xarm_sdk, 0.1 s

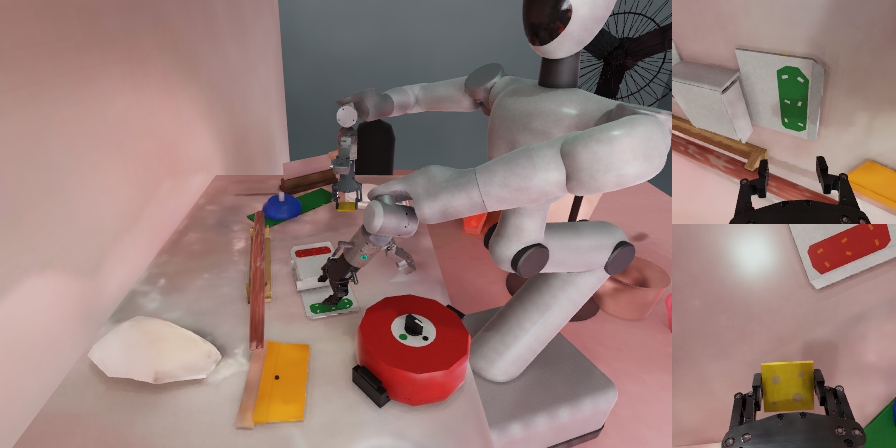R 412 -273 88, 8 24 -97, 92 -38 -1, 51. L 582 87 82, 35 -40 -85, 7 91 -41, 49. Camera 762 745 646, -25 -82 -51, -95 30 -1
right.set_servo_cartesian([412.0, -273.2, 87.7, -179.1, -14.5, 67.3])
right.set_gripper_position(620)
left.set_servo_cartesian([581.9, 87.5, 81.8, -154.4, 20.2, -175.1])
left.set_gripper_position(593)

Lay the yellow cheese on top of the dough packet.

right.set_servo_cartesian([433.4, -242.6, 89.2, -179.5, -15.2, 66.8])
right.set_gripper_position(497)
left.set_servo_cartesian([582.0, 87.5, 81.9, -154.4, 20.2, -175.2])
left.set_gripper_position(585)
